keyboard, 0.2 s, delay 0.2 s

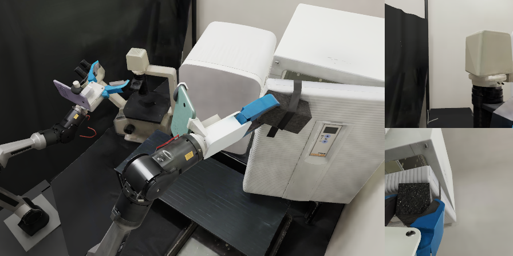R 162 426 452, 76 0 64, 13 -98 -16, 55. L -297 663 928, 55 -36 76, 81 1 -58, 135. Camera 1034, 0 73 68, 100 0 0

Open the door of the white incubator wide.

R> d11 s35 k2 e5 l1 x4
